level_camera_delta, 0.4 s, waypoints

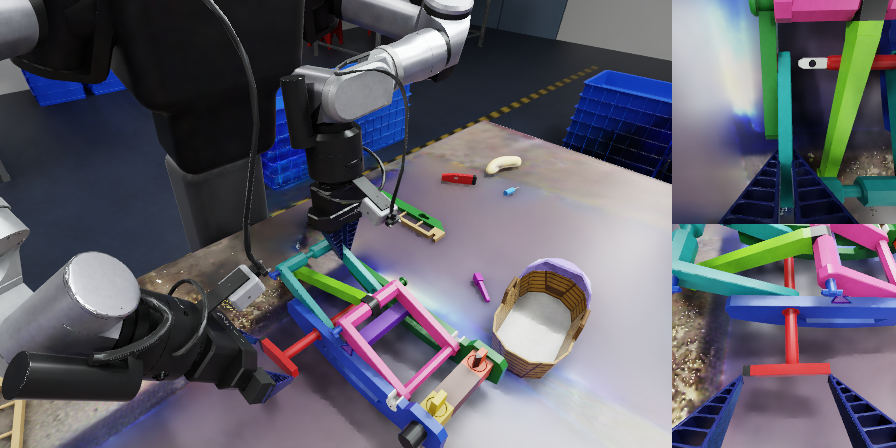R -94 496 343, 55 71 44, 66 -5 -75, 87. L 14 475 542, 12 98 -15, -74 -1 -67, 12. Camera 550, 0 60 80, 100 0 0

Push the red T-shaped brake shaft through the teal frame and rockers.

R504500502500499499459 L500501500500500500488
